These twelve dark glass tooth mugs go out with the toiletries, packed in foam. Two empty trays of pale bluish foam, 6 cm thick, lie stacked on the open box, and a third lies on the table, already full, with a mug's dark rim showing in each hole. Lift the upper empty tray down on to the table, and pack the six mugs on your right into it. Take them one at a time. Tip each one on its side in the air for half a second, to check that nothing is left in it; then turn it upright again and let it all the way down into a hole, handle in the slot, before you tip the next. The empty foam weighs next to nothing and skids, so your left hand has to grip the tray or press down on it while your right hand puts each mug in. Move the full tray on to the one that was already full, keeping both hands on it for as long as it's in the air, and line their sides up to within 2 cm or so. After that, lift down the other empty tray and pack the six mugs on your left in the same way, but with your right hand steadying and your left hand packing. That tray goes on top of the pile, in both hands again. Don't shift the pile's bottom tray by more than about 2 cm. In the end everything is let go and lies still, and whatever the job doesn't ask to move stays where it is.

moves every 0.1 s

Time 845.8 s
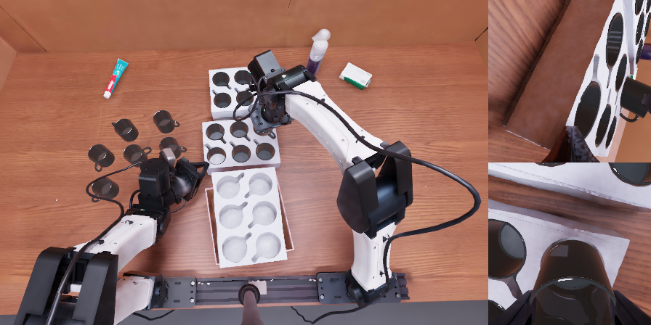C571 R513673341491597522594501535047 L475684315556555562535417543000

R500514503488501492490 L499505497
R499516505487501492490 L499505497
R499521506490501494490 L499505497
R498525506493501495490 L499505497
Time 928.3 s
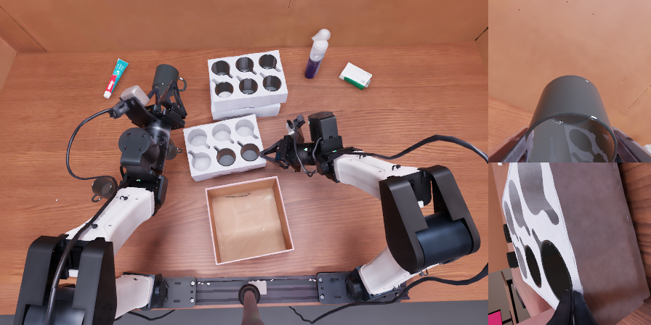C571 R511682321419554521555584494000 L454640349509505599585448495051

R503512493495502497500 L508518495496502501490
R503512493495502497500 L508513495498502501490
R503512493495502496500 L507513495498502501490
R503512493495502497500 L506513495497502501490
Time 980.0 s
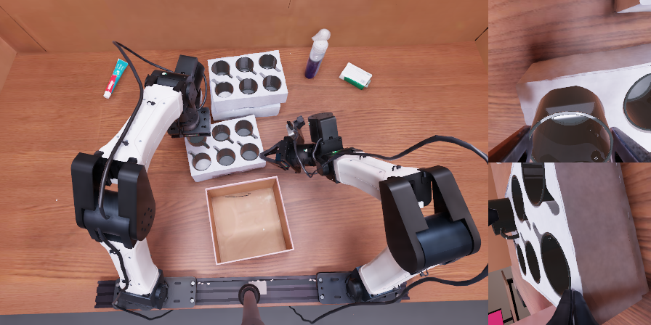C571 R511683320419555521555583493000 L465682333499600502600501506051

R502510496497502497500 L500519500495500501490
R502510496497502497500 L499511499
R502510496497502497500 L499504499
R502510496496502497500 L499502498
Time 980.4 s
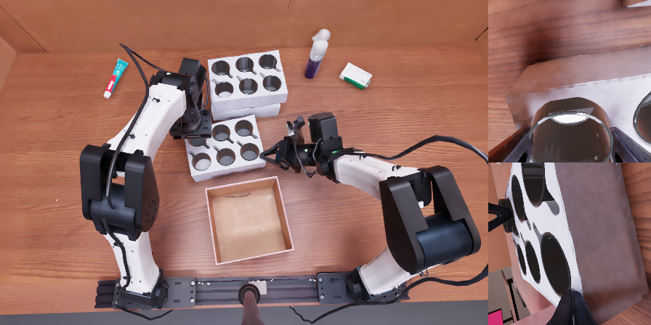C571 R511683320419555521555584493000 L465685333499600499600502506051

R502510496497502497500 L500502498
R502510496497502497500 L500502498
R502510496497502497500 L500502498
R502510496497502497500 L500502498
R502510496497502497500 L499502498
R502510496497502497500 L499502498
R502510496497502497500 L500502498
R502510496496502497500 L500502498
R502510496497502497500 L499501498
R502510496497502497500
R502510496497502497500
R502510496496502497500 L500501498499500500514
R502510496497502497500 L500501499499500500512
R502510497497502497500 L500500499499500500508
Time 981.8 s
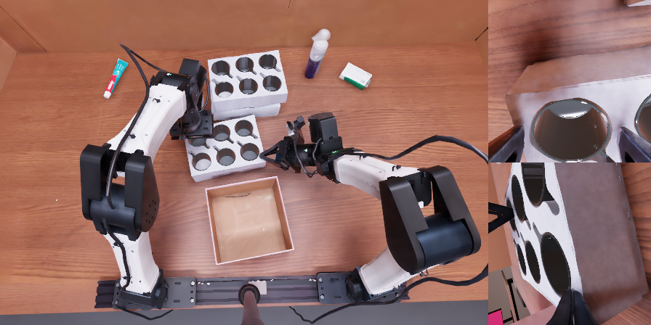C571 R511683320419555521555584493000 L465685333499600499600502506062

R502510496496502497500
R502510496497502497500
R502510496497502497500
R503501496499502498500 L500491501503500500500
R504492496502502498500 L500482501505500499500
R505477497507503499500 L498474489517497500500
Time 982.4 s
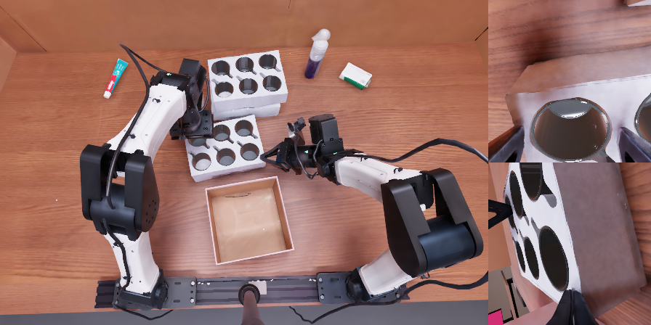C571 R512683319419555520555583492000 L465685333499600499600502506062

R505461501512503501500 L496467477528494500500
R501457511522505492500 L493465464536489500500
R497454523531506483500 L492470459539486500500
R494460530534505474500 L490488463528486501500
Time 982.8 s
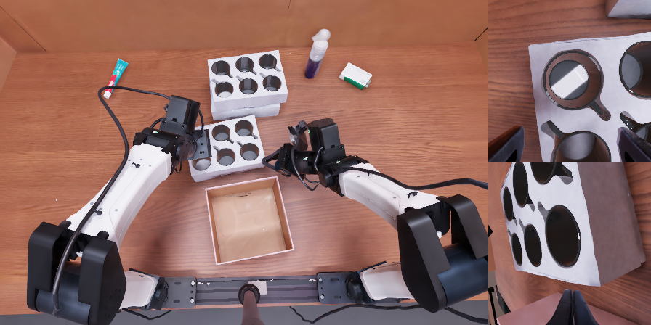C571 R512679315428564527566575498000 L464678323501592539599494512062

R497468536534506468500 L488501471517487502500
R497468544535505465500 L490503488509490502500
R497463549536503464500 L493499495505493502500
R497463549533501463500 L496492502505495501484
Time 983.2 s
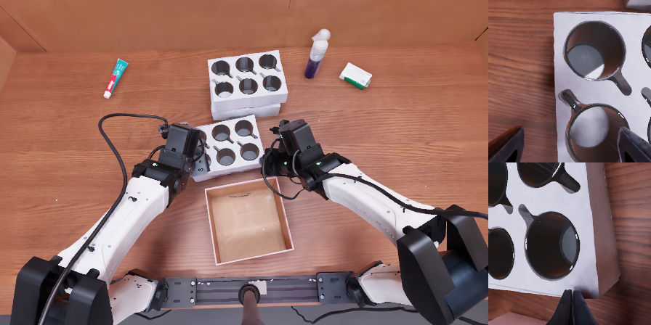C571 R510679317456581539590542513000 L462680317497589545598494519058

R497466548530500462500 L498490503505497501484
R498474544524500468540 L498491503505498501492
R498478540520500475540 L499491503505498501500
R498475535517501486528 L499493501503498501500
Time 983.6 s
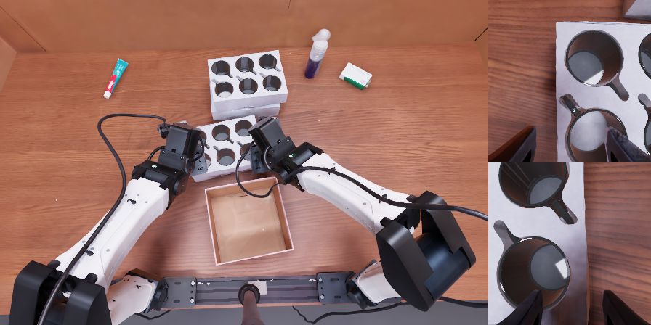C571 R510680321483587546597508521038 L462679318496588548598494521046

R495471530514501495507 L499497500
R493468526513502501500
R490467525511501504500
R488469524510501505500
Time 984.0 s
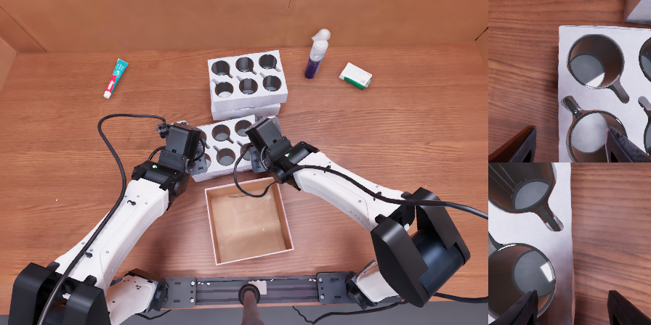C571 R512681323491586549598498522045 L461678318494587549597494522046

R487468523510501506500
R490473519509501505500
R494482512506501503500
R497489507503501502500
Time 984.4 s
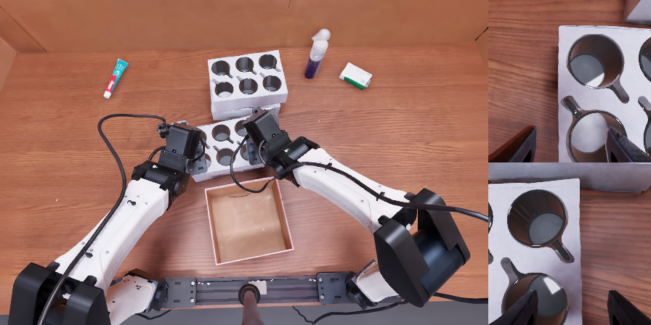C571 R509675328488582556598499521045 L462678318494587549597494522046

R498492504
R499495502
R500497501
R500497501
R499497501
R499497500
R499497500
R500498500
R500498500
R500498500
R500498500
R500498500
R499498500
R499498500
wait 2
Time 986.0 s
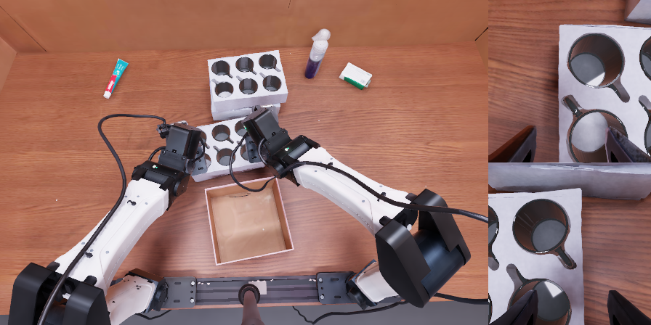C571 R509674329488581557598500521045 L461678318494587549597494522046

hold
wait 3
R500511499497500499500 L500511500496500501500
R499523499494500497500 L500523499492500502500
R499530499493500496500 L500530499490500502500
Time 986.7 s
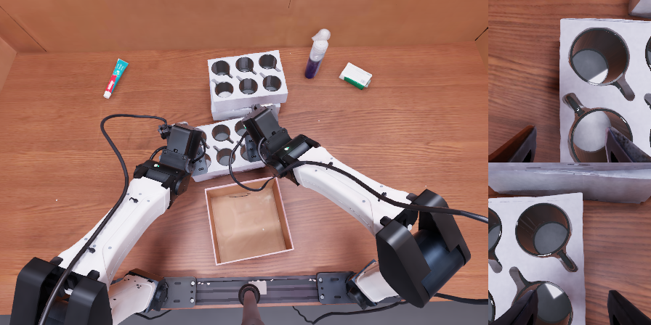C571 R509673329487581557598500521045 L461680318494588547597495522046

R500538498491499495500 L501531500490500503500
R502543495490500494500 L501526502492500502500
R501542495490499494500 L501524503492500502500
R501532496492500495500 L502515505495500501500
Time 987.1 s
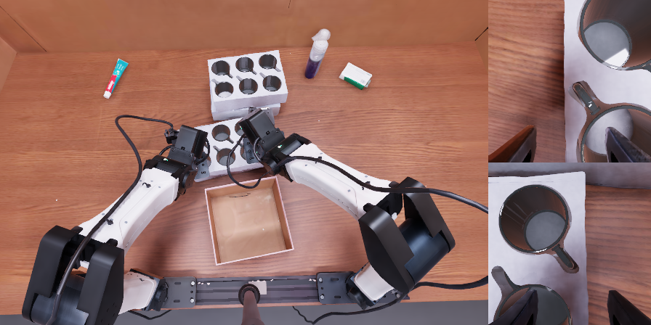C571 R508680330490585553598498521045 L461690316490593536597502522046

R501525496494500496500 L502507506
R502520496495500497500 L502505504
R502520496495500497500 L502504504
R502520495495500497500 L502504504
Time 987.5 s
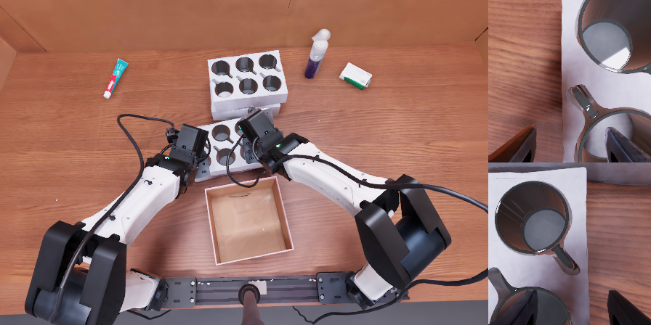C571 R508681330491585552598497521045 L461690316490593536597502522046

R502520495495500497500 L502504504
R503517495496500498500 L501503503
R503514496496500498500 L501502502
R503514496496500498464 L500501501500500499463
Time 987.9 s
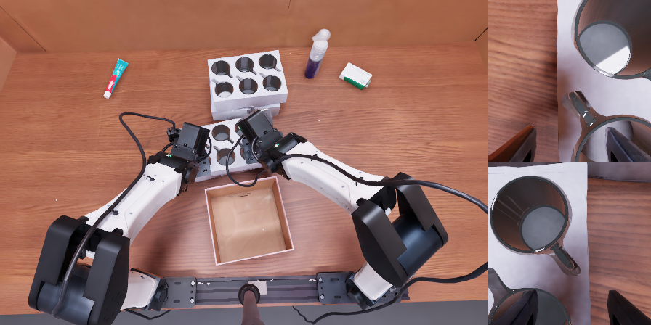C571 R507682330490586551598498522036 L461691317490593535597502522036

R502514495497500498464 L500501500500500500463
R509514497498501496481 L498501499500499500483
R509514497498501496482 L498502498499501501492
R508514497498501496483 L498502498499501501492
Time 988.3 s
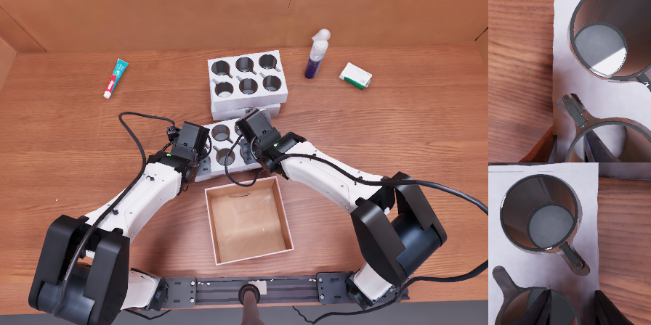C571 R506682329489586550597499523026 L462691318491593536597501523017

R508514497498501496490 L498502498499501501493
R508514497498501496490 L499502498
R508514497498501496490 L499502498
R508514497498501496490 L499502498
R508514497498501496490 L499502498
R508514497498501496490 L499502498
R508514497498501496490 L499502498
R508514497498501496490 L499502498
R508514497498501496490 L499502498
R508514497498501496490 L499502498
R508514497498501496490 L499502498
R508514497498501496490 L499502498
R508514497498501496490 L499502498
R508514497498501496490 L499502498
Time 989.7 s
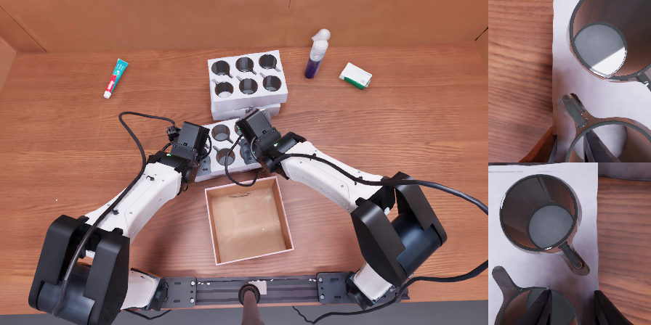C571 R507682329489586550597499523026 L462691318491593536597501523017

R508504497499501496490 L499492499501500501490
R508494497501501497490 L499482499502500501490
R508476497503501497490 L499464500505500501490
R508459498505501498490 L500446502508500502490
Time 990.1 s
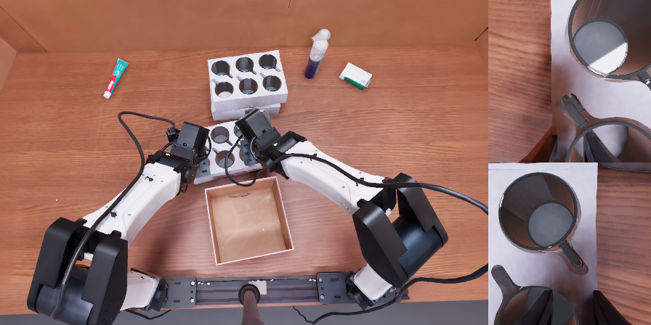C571 R506681327489588546597499524020 L461690314490594531598504521016

R508460504508503498490 L501447508511499501490
R507464511511504499493 L503455518514498499490
R509471513510504499500 L503464520513497498490
R507476509508503500500 L506466521513496496490
